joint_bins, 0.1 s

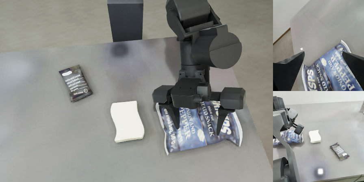R joints 19 131 105 -16 9 45, 591 173 100, 75 10 -66, -29 -84 -45, 86. Camera 723 35 544, -45 1 -89, 2 100 0

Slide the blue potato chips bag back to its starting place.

131 135 134 133 129 99 255
